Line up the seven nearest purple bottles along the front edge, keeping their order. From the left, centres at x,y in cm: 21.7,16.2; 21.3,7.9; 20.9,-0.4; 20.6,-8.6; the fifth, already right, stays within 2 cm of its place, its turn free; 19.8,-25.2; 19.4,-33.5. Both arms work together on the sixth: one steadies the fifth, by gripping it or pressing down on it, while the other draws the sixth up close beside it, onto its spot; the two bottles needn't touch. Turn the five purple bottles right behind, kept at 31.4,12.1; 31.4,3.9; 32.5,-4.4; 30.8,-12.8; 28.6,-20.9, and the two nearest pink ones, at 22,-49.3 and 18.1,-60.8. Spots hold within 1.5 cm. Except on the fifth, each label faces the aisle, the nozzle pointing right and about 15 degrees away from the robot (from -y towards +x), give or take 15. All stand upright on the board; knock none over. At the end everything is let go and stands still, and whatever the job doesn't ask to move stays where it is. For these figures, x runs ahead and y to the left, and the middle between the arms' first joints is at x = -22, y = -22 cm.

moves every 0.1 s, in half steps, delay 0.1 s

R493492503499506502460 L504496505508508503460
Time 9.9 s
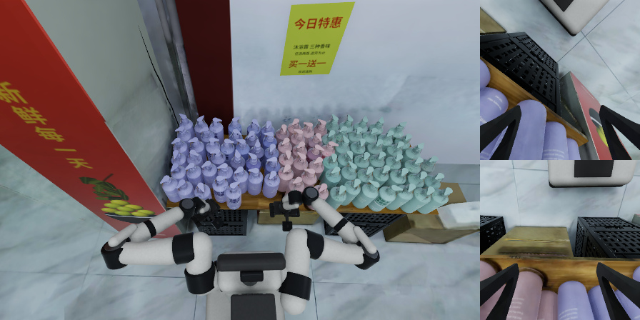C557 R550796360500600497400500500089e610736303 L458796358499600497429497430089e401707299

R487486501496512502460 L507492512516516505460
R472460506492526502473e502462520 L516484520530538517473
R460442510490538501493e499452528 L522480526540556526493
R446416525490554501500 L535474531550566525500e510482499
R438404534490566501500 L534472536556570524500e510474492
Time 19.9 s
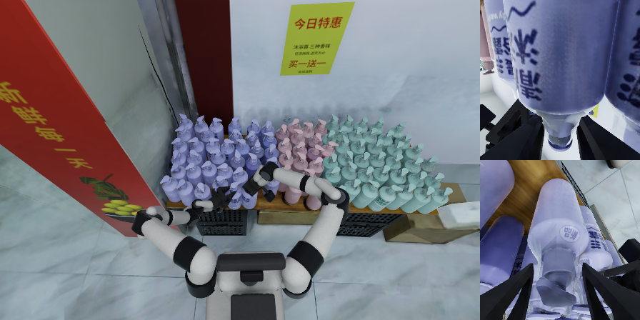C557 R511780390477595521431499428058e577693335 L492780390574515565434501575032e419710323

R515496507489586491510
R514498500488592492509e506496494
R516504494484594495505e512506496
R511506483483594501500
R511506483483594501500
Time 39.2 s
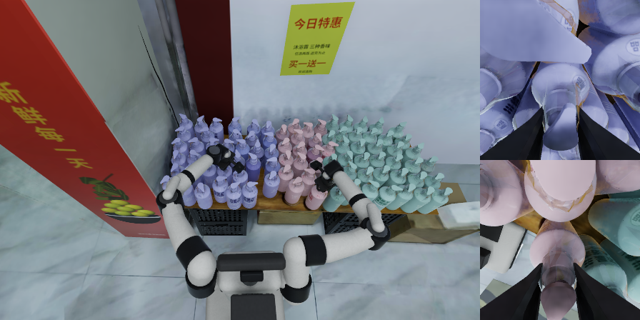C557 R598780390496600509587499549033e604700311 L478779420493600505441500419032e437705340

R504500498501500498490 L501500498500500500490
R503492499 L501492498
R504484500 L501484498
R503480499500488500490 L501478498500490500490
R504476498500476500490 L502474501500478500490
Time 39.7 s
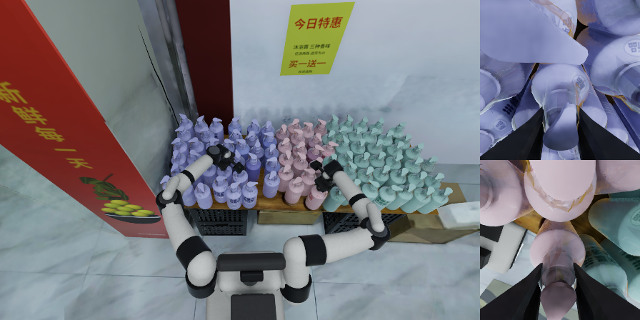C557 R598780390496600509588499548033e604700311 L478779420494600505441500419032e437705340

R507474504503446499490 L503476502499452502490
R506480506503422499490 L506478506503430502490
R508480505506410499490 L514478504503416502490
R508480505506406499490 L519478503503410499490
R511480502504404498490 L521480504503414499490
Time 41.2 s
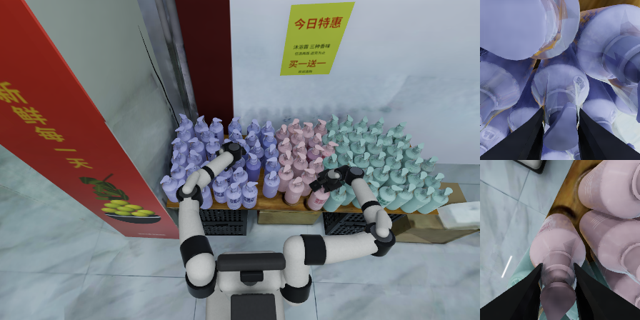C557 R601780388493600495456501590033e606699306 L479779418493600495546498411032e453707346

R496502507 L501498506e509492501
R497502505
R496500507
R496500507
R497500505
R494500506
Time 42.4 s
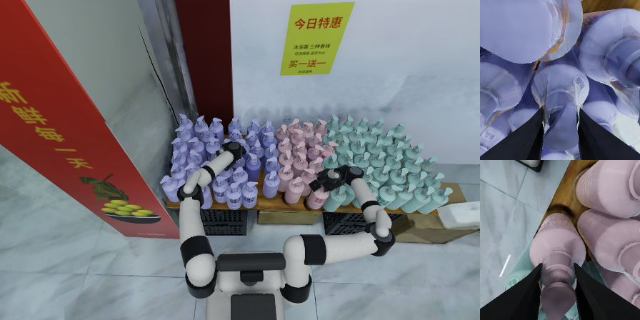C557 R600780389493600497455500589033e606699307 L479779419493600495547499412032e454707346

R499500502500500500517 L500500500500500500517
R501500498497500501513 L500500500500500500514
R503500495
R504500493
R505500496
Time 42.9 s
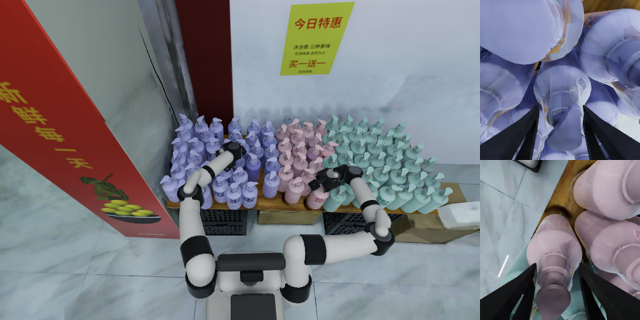C557 R599780390492600497454499589047e606700307 L479779419493600496547500412048e454707346

R505500496
R502484497 L501484498
R501468498 L501468498
R502448501 L500446500
R505428503 L501434498
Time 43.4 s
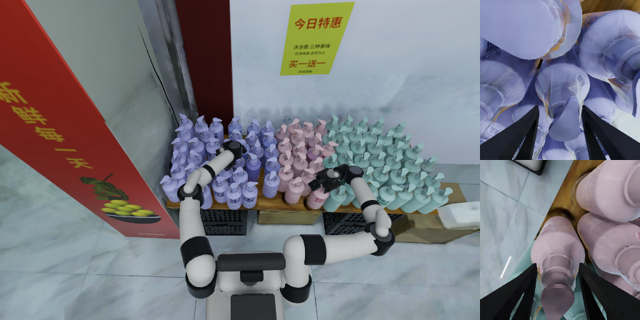C557 R599778388492600495455501589047e606699307 L479776419493600496546500411048e454705346

R489434510506502494500 L488444500500502500500
R471450512508504491500 L478458500500504500500
R434468522512506481500 L450478501498512499500
R408484525513508473500 L426486505498516499500
R389494533514508471500 L407498505498516499500e446484477
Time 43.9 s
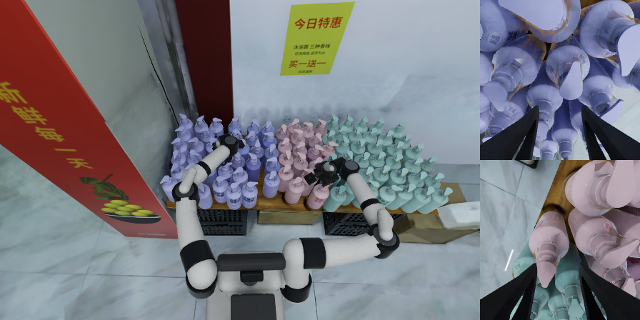C557 R592766392502600501460500592047e605694305 L474765421492600497540501408048e451698343

R383500539514506471500 L407506505498516499500
R413504528510504478500 L435504506500512500500
R437504517506500487500 L456504505502508501500
R476498508504502493500 L480502502
R495498504 L493500500
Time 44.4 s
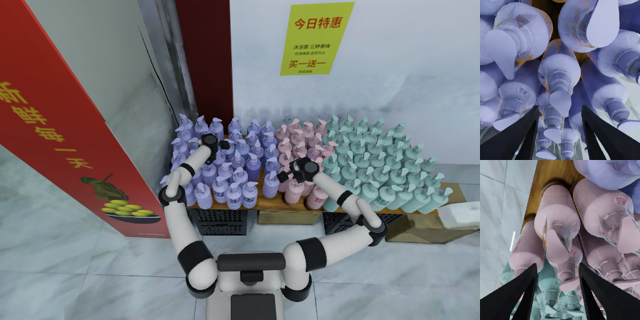C557 R571767398519598508464499593047e601696313 L458766421493600497530499405048e442696339

hold
R503498502
R503496502
R503496502
R502498501
hold
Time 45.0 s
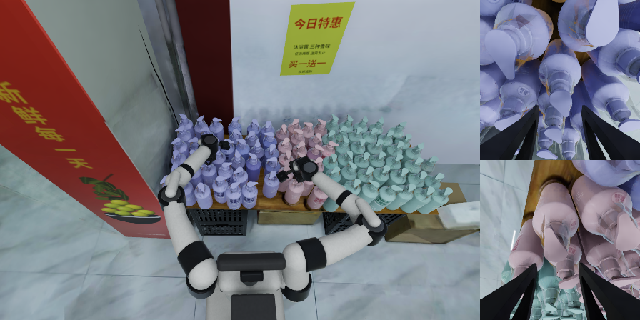C557 R571767398520598509465498594047e601696314 L458766421492600497529500404048e441696339

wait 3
R501520498 L497522501
R501540498 L495544497
R499558497 L497566493
R493568496 L500572493
R496552500 L502552497
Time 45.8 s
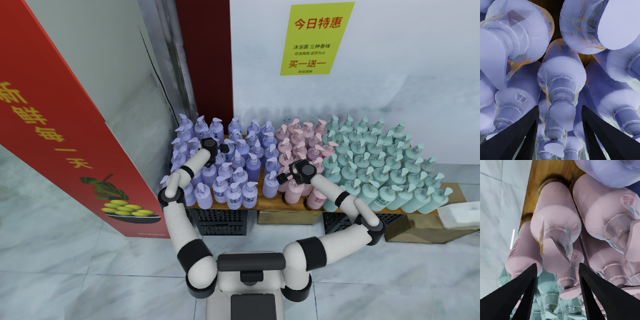C557 R572773398521597510465498594047e601698315 L456774422492600499529501404048e440699340

R497532501 L501532498
R496514502502498501474 L502512501500498500474
R496508502500498500474 L501504503500498500474
R496506500499500502484 L501500503500498500484
R497506501499500502491 L502500501498498499490
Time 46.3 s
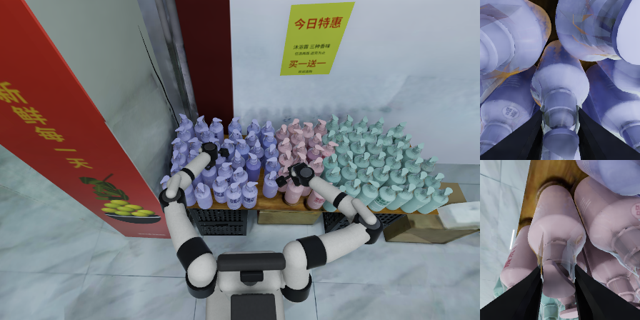C557 R572778398521597510465498594032e601700316 L456780421492600498529500404032e440703341

R497506501499500502491 L502498501499498497491
R497506501499500502491 L499498502501498498491
R498498499 L498492499
R498490499 L503484499
R498484499500490500490 L503480499498490499490
R499480497500480500490 L503474502500478500490
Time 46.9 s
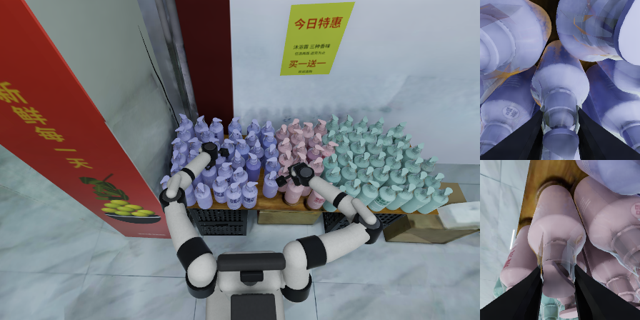C557 R571778398521597510464498593032e601700316 L456780421492600497530500405032e441703341

R499484497500456500490 L506476506500456500490
R506488502500438500490 L511478512503442499490
R506488506503420499490 L513484513504452498490
R510488511504412500490 L513494509504468498490
R509488508503408499490 L509498508503484499490
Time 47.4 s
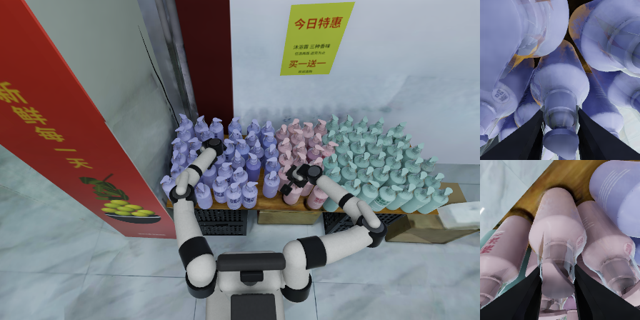C557 R569778397513598517421500562032e602699314 L457779420494599492562498422032e448705345

R511488509503408499490 L504496509504494500490
R508488510504408500490 L502498508
R496488510503406502490e504548527 L501500506
R493488507502426501490e507554523 L501502503
R490490505502444501490 L501504503
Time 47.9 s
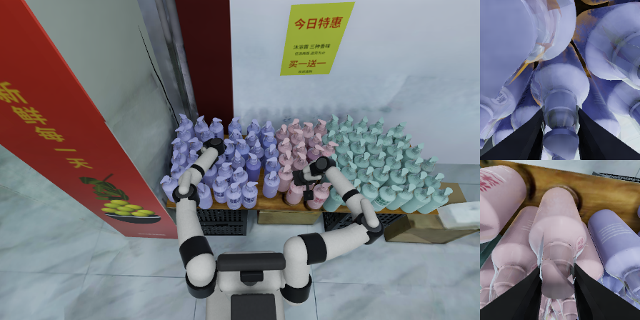C557 R573778397497598521401501485032e603705317 L457780421493600493566499425032e451706346

R487496501502464501490 L502502504
R490496505503478502490 L502498504
R492500505503490502490 L501496503
R493502503e496490502 L501496503
R493504503e494484501 L503498502
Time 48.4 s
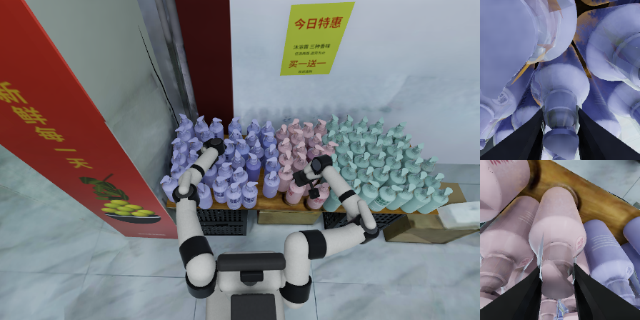C557 R572778398492598521407500462032e604713319 L457780421493600494566500425032e451706346

R495504504 L503498502
R498502503
R498504503
R498504503
R498504503
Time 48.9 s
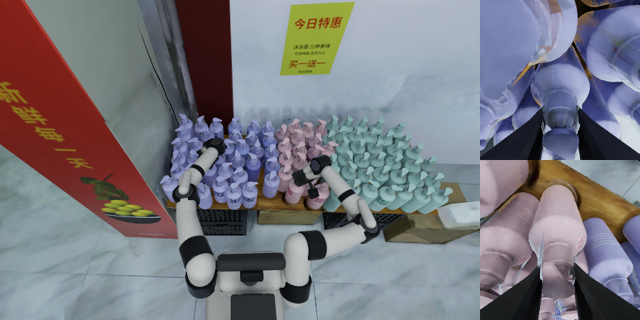C557 R571778398491597522408500462032e603711319 L457780422493600494566500425032e451706346

R497504501
R497504501e496492502
R498504499
hold
R502504497
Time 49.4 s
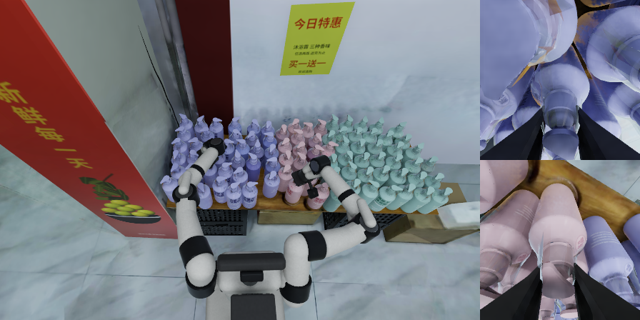C557 R570778399491597523408501462032e603710319 L457780422494600494566500425032e451706346

R500504496
R499504497
R499504497
R499504497
R500504496
R499502497
R499502497497500501518 L500500500500500500518
R499502497497500501518 L500500500500500500518
R498502499500500500514 L500502500500500500514
R501492503
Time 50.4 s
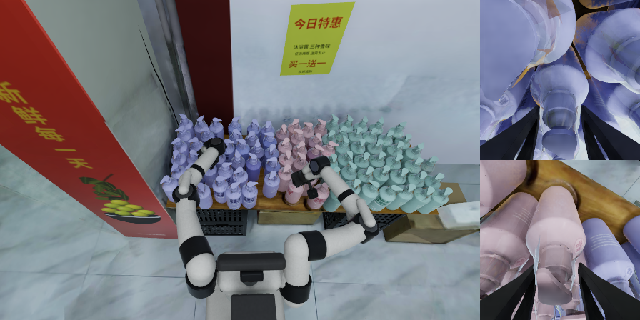C557 R570780399491597521408500462046e603711319 L458780422494600494566500425047e450706346

R503492502
R503492502
R502496501
R504498500498508499505 L497500498499512502511
R504498500498516499505 L499500497499526502511
R506498502496536500514 L498502492498556503516
R505496503496552500512 L496496488498576503511
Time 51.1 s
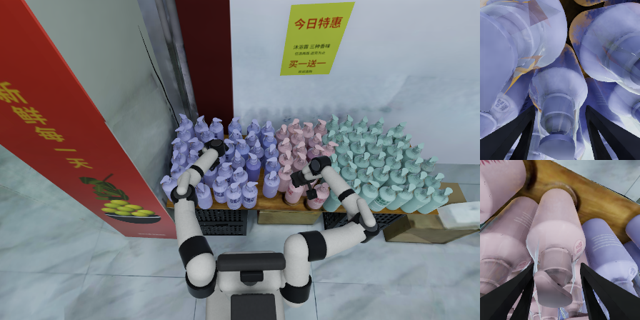C557 R571780398493598520405500470053e603709319 L459781422492600495554500416059e448706344

R512492503494572498515 L490494486497588505511
R514488504494586498510 L480494490498592506506
R517490496490594501509 L477496492500594507500
R517490492490596501505 L475496494502594508500
R510494488491594504500 L477498499503594507500
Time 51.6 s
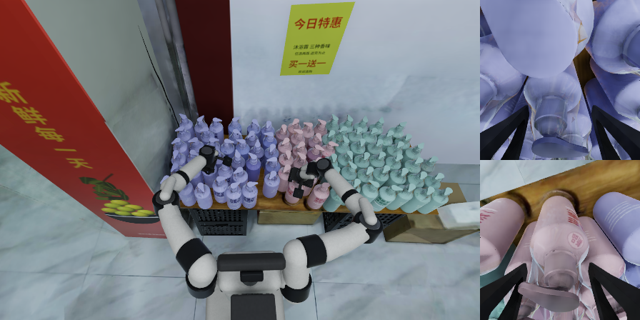C557 R572781398503599514405498532070e601701317 L459780419489599501484499401071e435701338

R494494487493592507500 L481498504504594505500e471508486
R492496490495594508500 L486500508504594505500e482518498
R491498492494596510500e504506498 L484502511504592505500
R488498497495594511500e502514508 L490512505502590504500
R487504499497594512500 L502510508502590501500
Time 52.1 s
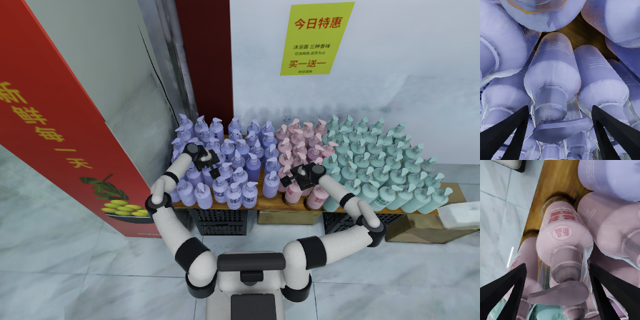C557 R573779396504600504471498596072e602699314 L455778421491598517410500456071e430702335

R489508502497594512494 L518506505503584499489
R479504510501592513494 L520510498500576500489
R483500515505584510486 L513512494500564500484
R491504511505576510490 L516512494498554499492
R494510501502554508487 L513512491498538499493
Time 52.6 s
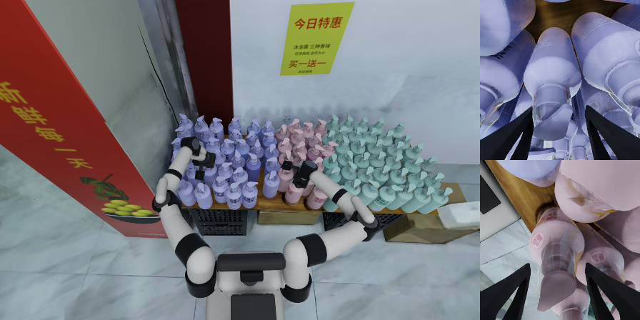C557 R573779398496600506552497585059e600704319 L456778423504597522402499521054e433709340

R495512497500534504493 L507510493498522499500
R490510496499514502500 L506506494500512500500
R489506498 L500504496e503490499
R491502499 L500504496e504490500
R493502500 L497502498
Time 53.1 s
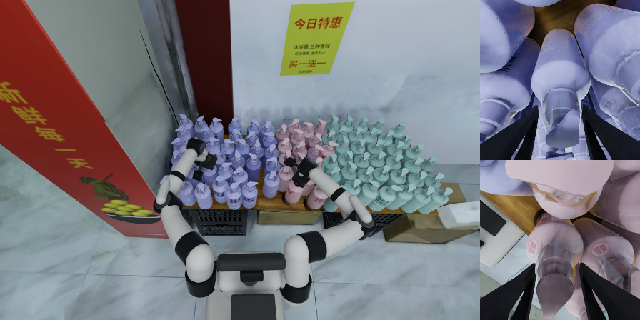C557 R573780398495600507569498572049e601709322 L458780422507597521407499536049e433713341

R496502500 L496494502
R496502500 L496496502
R496500500
hold
hold
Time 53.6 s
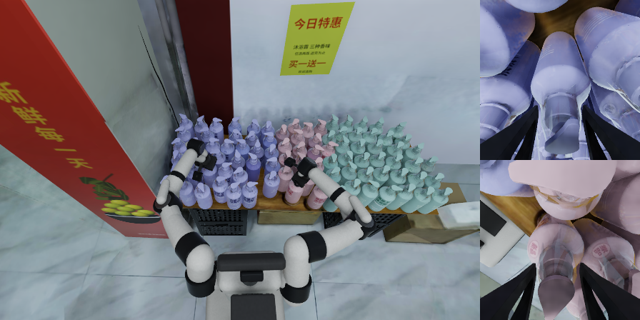C557 R572780398495600507569498572049e600710322 L458780422508598521407500536049e433713341

hold
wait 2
R498502503 L500498500
R496502507 L498494499
R497500508500500500473 L498494499500500500473
R502500504500500500473 L501498498498500499473e504490500
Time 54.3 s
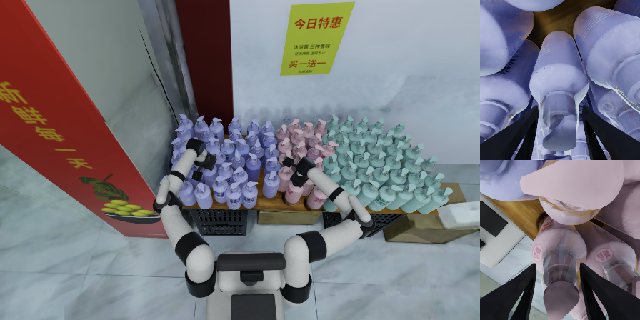C557 R570780398494600507568499573044e600710322 L457779422508597521407500536043e433712341

R508498503500502500484 L504500498498500499485e506492502
R506498502500502500489 L503498499499500502490
R506500502500500500490 L503500499499500502491
R506500502500500500490 L503500499500500500491
R506490502 L501492498
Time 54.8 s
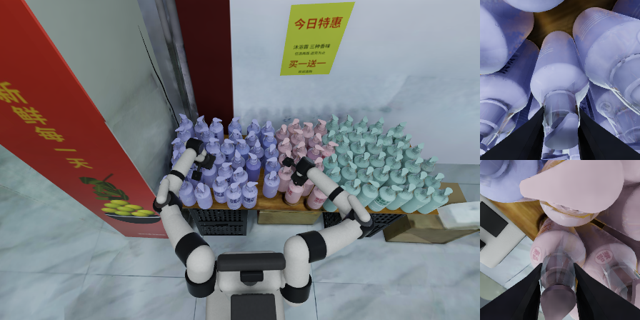C557 R570780399494600507569499573033e600710323 L457779422508598521406500535032e433711341

R504482500 L503482499
R502478501500492500490 L503476499500496500490
R502474504503484499490 L502474501500492500490
R505476508506464499490 L500474507503480499490e509464496
R507476512506446499490e502452475 L498476511504470500490e510456495
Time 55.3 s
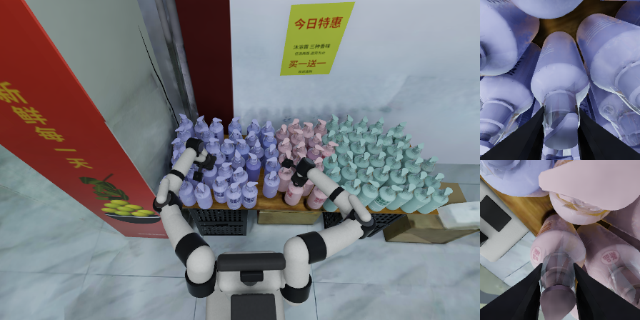C557 R570780397492600503562502579033e600707322 L458779420507598518405502531032e434710340

R510476511506426499490e505458470 L499472516506456502490
R507476512506414499490 L498476515506444502490
R511478509507410497490 L493476515506426502490
R512480510506408499490 L491474513505412503490
R513482509506422499490 L489474510505406503490
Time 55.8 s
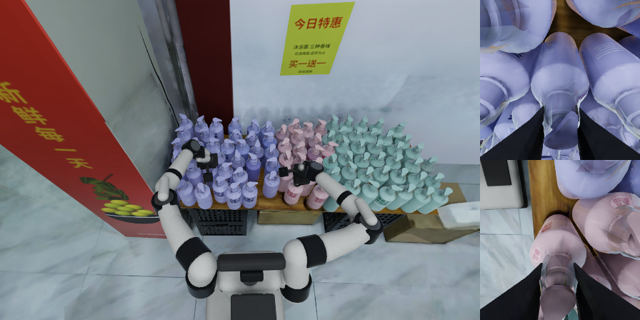C557 R569780397490599498493502600032e602702316 L459779421497598519402500482032e435702338

R513484509506438499490 L496476510504406500490
R508488510506458499490 L499476509504404500490
R504490512504474500490 L499476509503404502490
R501494513504488500490 L505476508503406502490
R497494512504496500490 L506480506503406502490e533508523
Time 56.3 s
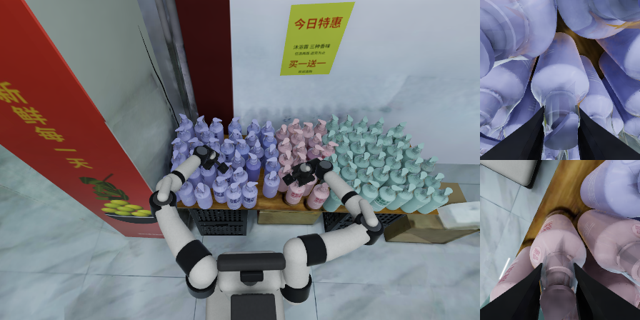C557 R571780396492600494454502589032e602703316 L456778421481598509451499413032e435699336

R495496511 L507484504503408502490e544514528
R494498510 L510486506503408499490
R495500508 L506488506502422501490
R495502508 L509488508503436499490
R495500508 L509490508503456499490
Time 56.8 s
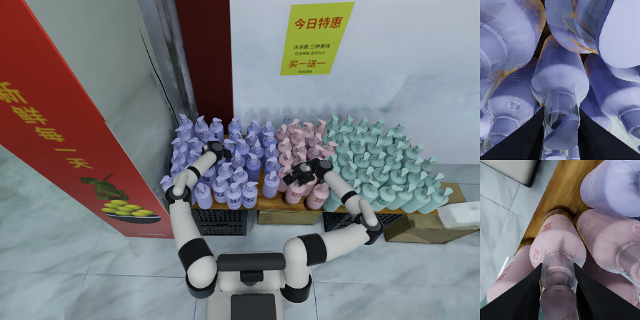C557 R571780397493600495453501588032e602703316 L456778420478597493521498402032e445702342

R495498508 L506494509504472500490
R496498507 L502496508503488502490
R496498507 L499498509
R497498505 L496496510
R497498505 L496498507e514492500
